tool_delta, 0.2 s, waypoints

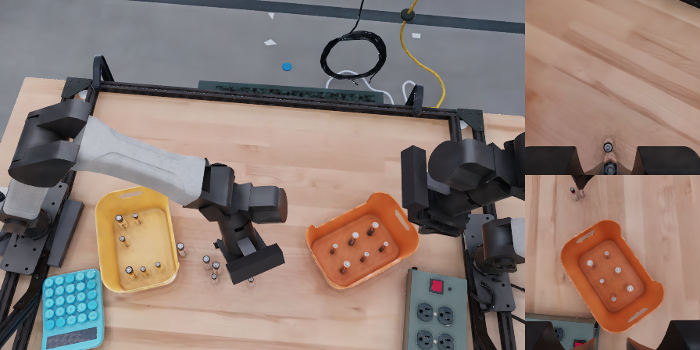R 295 773 293, -45 89 5, 10 0 99, 33. L -14 921 251, 23 82 -53, -91 -1 -41, 11. Camera 967, 2 90 44, 100 -2 0

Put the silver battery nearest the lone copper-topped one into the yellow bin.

R500500500500500500499 L517502475500500499489
